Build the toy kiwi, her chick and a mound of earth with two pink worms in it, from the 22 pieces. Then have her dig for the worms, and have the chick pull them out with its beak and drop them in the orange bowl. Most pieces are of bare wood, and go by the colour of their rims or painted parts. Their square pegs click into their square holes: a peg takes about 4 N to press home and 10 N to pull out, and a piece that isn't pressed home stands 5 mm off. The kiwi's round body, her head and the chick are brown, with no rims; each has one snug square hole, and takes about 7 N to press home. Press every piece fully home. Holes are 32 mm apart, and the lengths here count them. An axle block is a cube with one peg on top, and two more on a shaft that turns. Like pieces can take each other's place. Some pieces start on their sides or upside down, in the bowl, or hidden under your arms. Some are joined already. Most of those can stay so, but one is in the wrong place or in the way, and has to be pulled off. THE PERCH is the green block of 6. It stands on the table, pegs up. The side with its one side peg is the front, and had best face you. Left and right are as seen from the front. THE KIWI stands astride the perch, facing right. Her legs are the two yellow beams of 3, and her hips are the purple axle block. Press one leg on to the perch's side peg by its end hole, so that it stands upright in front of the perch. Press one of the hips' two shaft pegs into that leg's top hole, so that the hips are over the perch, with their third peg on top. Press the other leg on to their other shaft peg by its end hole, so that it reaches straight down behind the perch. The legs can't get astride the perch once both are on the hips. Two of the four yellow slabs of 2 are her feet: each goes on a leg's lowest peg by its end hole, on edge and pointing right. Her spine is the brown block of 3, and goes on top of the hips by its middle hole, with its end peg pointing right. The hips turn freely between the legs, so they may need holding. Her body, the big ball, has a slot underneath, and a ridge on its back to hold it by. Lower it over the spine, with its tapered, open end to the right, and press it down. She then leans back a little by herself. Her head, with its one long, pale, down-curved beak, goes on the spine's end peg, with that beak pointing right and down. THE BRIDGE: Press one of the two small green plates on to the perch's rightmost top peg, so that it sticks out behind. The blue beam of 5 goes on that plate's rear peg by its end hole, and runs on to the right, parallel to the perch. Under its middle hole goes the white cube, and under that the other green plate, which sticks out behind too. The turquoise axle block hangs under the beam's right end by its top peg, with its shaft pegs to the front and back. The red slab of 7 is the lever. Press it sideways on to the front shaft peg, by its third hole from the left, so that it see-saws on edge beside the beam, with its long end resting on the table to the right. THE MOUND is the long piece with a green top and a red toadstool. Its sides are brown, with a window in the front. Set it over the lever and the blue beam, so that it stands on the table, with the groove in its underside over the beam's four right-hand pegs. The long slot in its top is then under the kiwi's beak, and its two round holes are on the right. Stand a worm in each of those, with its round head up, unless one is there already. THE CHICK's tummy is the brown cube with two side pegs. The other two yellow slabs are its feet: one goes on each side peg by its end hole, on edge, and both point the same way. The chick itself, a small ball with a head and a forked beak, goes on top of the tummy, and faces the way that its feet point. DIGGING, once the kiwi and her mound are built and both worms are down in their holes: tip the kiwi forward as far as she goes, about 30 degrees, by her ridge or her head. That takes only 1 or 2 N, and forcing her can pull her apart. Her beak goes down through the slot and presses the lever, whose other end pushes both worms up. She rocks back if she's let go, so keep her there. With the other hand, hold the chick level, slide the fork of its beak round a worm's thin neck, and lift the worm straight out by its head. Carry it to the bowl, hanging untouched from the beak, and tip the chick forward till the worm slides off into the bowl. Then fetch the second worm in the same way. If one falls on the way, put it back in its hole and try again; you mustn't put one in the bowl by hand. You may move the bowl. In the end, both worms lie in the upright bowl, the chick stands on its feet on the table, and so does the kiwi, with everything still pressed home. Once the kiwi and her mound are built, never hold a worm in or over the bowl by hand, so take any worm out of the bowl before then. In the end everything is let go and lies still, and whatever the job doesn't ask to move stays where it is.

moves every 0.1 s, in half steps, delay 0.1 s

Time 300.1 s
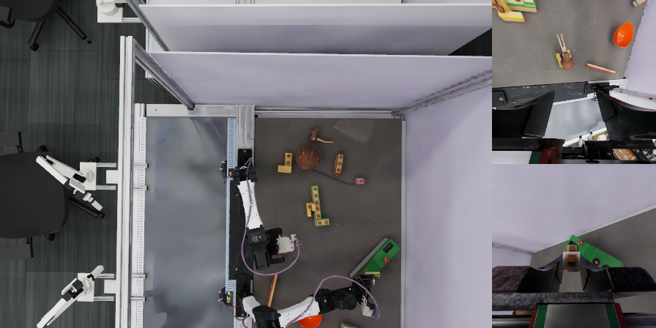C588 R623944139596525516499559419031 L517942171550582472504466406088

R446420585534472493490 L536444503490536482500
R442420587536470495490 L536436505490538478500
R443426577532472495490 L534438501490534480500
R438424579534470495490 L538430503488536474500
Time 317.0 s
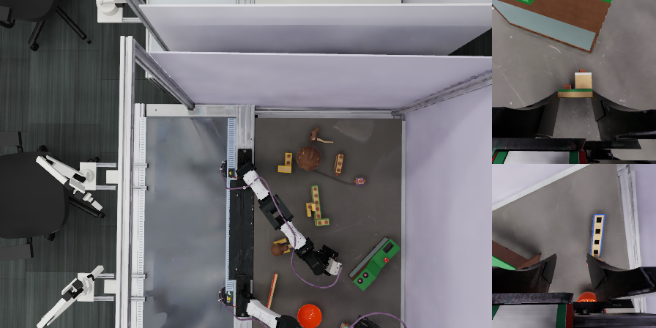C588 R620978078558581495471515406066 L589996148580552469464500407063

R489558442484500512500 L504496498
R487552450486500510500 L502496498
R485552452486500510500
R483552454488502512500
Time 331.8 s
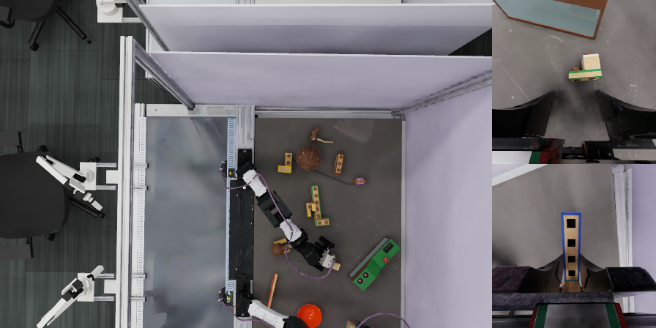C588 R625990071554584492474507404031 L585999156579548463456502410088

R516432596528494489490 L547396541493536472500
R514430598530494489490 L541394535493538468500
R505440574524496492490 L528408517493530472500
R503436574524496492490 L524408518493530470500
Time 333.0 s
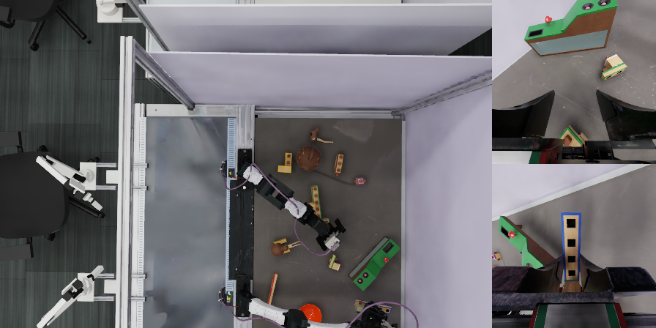C588 R632976103561577520486536408031 L596986176573533440432518429088

R488424588528490491490 L509406528497524462500
R488416596530490491490 L503408536499528460500
R488418580526492490490 L505414530497522464500
R488414586526490488490 L505410530497522462500
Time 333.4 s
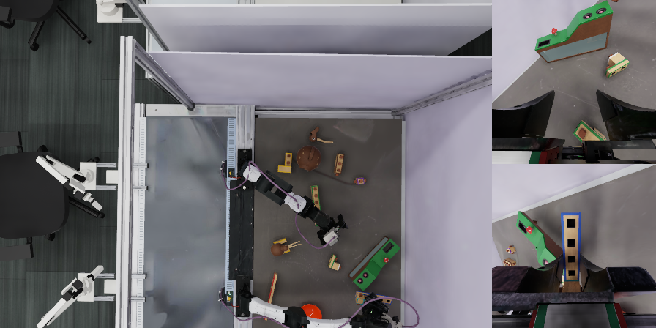C588 R632974114559575530489545411031 L597981181570527434429526435088

R486408588528488487490 L498412526499522460500
R482408602532486487490 L493412534501524458500
R482416586528488489490 L497418528501520462500
R480416590530486489490 L495416530501520460500
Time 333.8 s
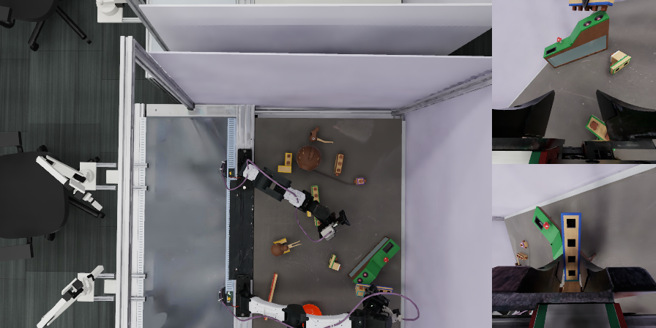C588 R631970125559570540494553415031 L597977186568520429428535441088

R474416589530486489490 L491416528501520458500
R470416597534486491490 L485420536503522458500
R472422581528488491490 L491424530501518462500
R468416587530486491490 L489420528503518460500
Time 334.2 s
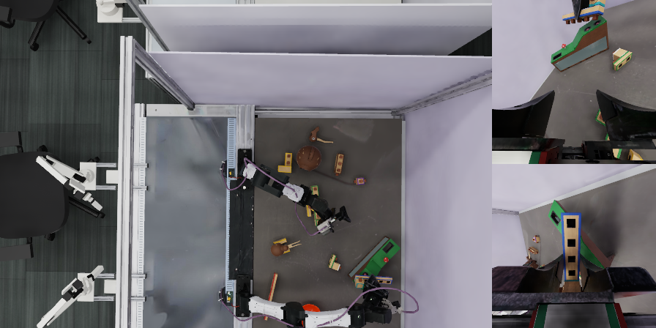C588 R629967136556565550499562421031 L596973191565514426429545446088

R464414587530484493490 L483422526503520458500
R458414593532482495490 L479426532507520456500
R463418577528484495490 L483430528503516462500
R456418581528482495490 L481430526505516462500
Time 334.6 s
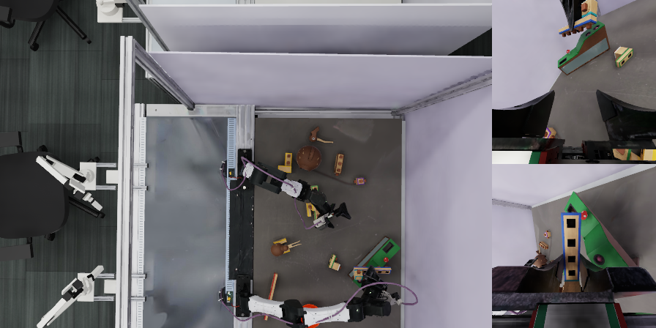C588 R627963147553560560503570428031 L595968196562508422432555452088

R450418581530482497490 L477432526505518460500
R444414587532480497490 L473432533507518458500
R451416573528482497490 L479438528505516462500
R445414575528480497490 L475438526507516462500
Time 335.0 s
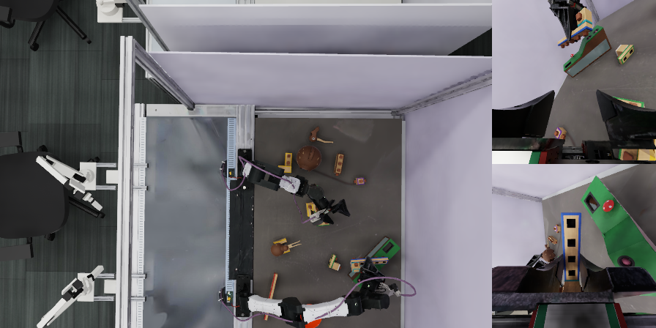C588 R623960158547554569506576436031 L593964200559503419437565457088

R441414575530478499490 L468438525507516460500
R434410579532476501490 L465440531509516458500
R441416565528480499490 L470444525507514464500
R433416567528478501490 L470446525509514462500
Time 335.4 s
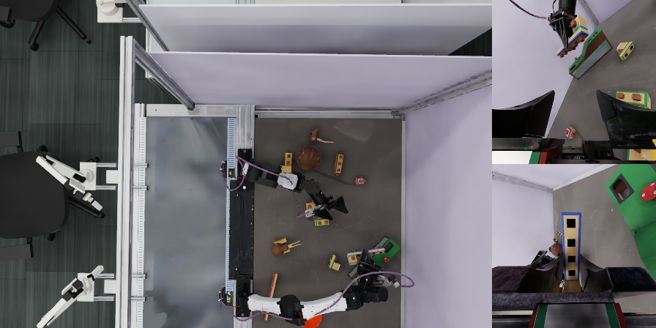C588 R618956168540548578509583444031 L590961204555499416444574462088

R427414567528478501490 L466448525509514462500
R419412572530474503490 L461452531511514458500
R431418559526478502490 L468454525509512466500
R425420561526474504490 L464454523511512462500
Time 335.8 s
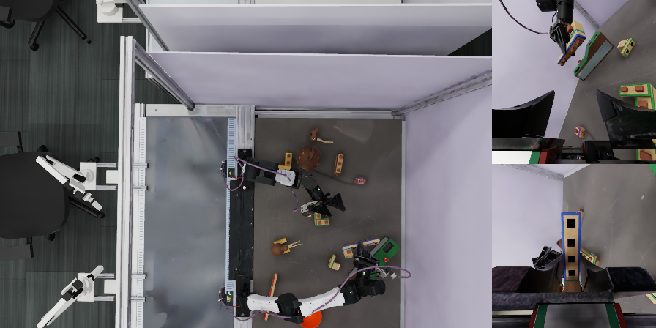C588 R611952178531542585511588453031 L586958208551496414452582467088

R421424560526474506490 L460454523511514462500
R413430560526472507490 L455458527513514460500
R403434564528468509490 L453458531515514456500
R395438566528464509490 L449458529515514454500
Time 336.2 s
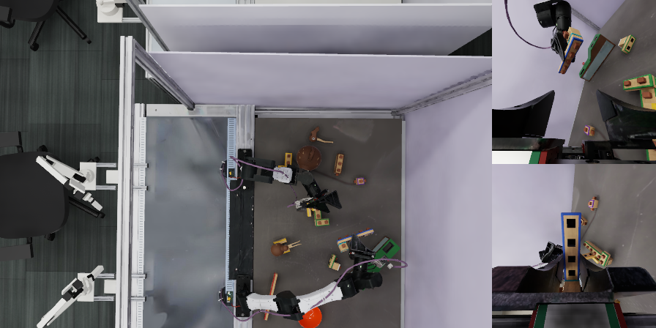C588 R604949187521535591511592462031 L582954211547493412463589473088

R403438558528466507490 L448462525515514456500
R401446552526466509490 L446466523515514456500
R397452548526464509490 L444468523517514456500
R403452538524466510490 L448472521515514460500
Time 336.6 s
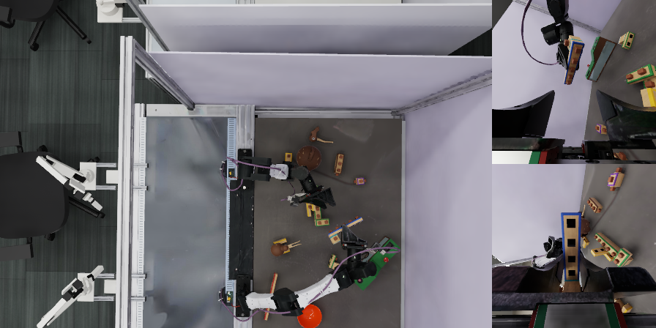C588 R593949197506528596509596472031 L576951215541491409478595480088

R395454536524464510490 L452474519515512464500
R397454530522464508490 L458476513513512468500
R398454524520466508490 L460482511513510472500
R420450514518474504490 L470486509510508480500
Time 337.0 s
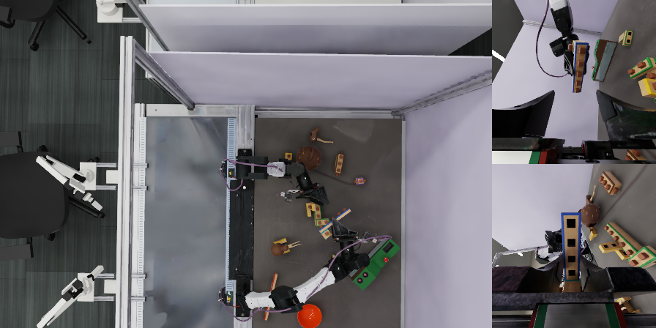C588 R582951204490521597505598480031 L571949217535490407492599486088

R426450507516476504490 L478490508508504486500
R434452501514478502490 L484492506506504490500
R436454499512478502490 L486494508504502492500
R436456499510480504490 L488494508504502494500
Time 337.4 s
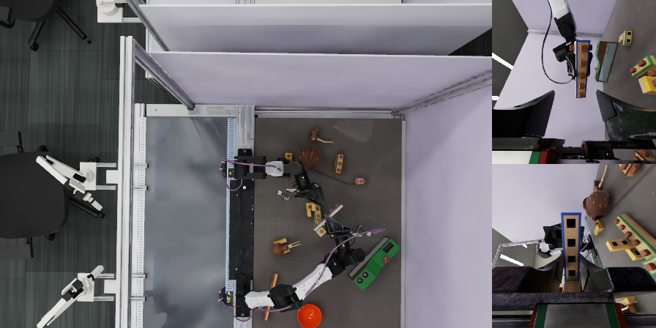C588 R575951207482516597503599485031 L568948218532490406498599489088

R438460497510482504490 L490496508504502494500
R446460495508484504490 L492496508
R450460493508486502490 L492496508
R452458493508486502490 L494496508
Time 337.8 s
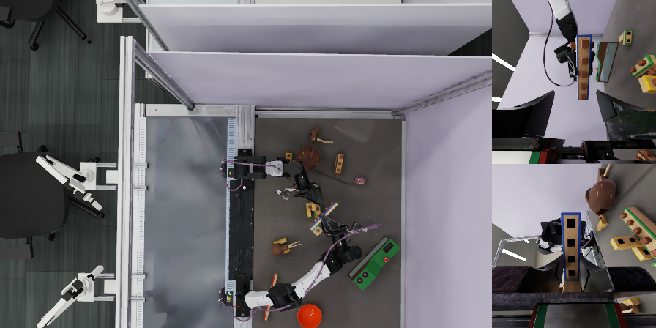C588 R571952208476513596502599487031 L568948218531490406500599490088

R450460493508486502490 L494498506
R450462493508486502490 L496498506
R456460493506488502490 L496498506
R462458491506490500490 L496498506
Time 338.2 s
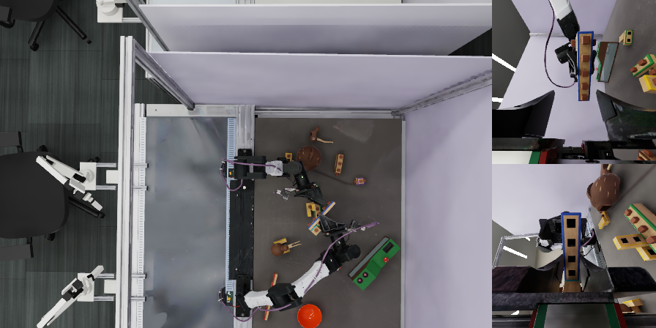C588 R569952208473512596501599488031 L567947218531490405501600490088

R468458489506490500490 L496498506
R468458489506492500490 L496498506
R468458489506492500490 L496498506
R470458489506492500490 L496498506
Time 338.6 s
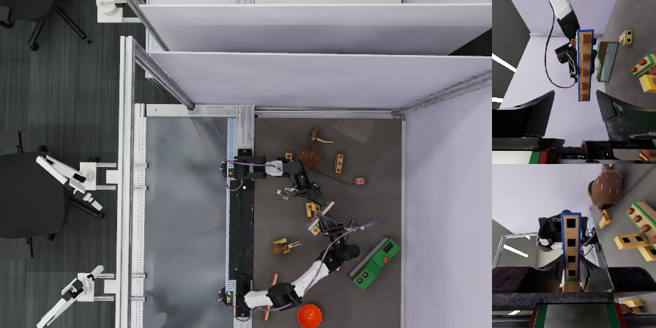C588 R568952209472511595501599489031 L567947218531490405501600490088

R470460489504492500490 L496500504
R470460489504492500490 L498504502
R470462489504492500490 L500506500
R470460489504492500490 L500508500
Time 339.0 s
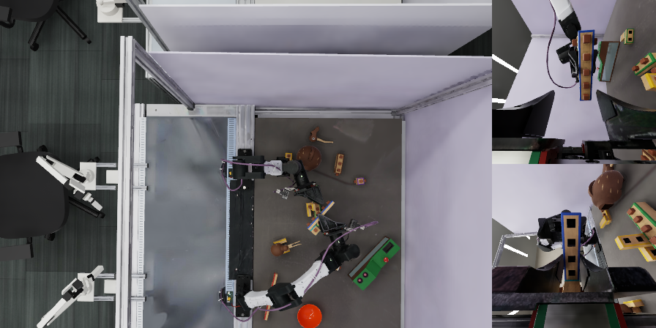C588 R568951209472511595501599489031 L567946219531490405503600491088

R470460489504492500490 L502506502
R470460489504492500490 L502506502
R470462489504494500490 L500506502
R470462489504494500490 L502506502
R472464491504494500490 L502506500
R476470492502494500490 L502506500
R478478494 L502506500
